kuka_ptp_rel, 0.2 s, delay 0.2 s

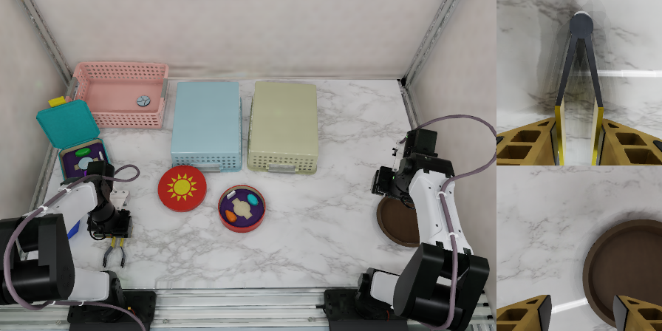R joints -15 71 52 -52 0 -1, 256 -378 127, 32 -9 -94, -27 -96 0, 45. L joints 7 80 36 -47 -1 6, 183 322 18, -3 0 -100, -2 -100 0, 26. Camera -170 -2 969, 51 -2 -86, -1 -100 1

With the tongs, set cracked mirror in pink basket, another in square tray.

R: GRIP(45.2)
L: PTP_REL {A1 -0.51, A2 -0.34, A3 -0.22, A4 0.17, A5 -0.36, A6 -0.15}
L: GRIP(49.6)
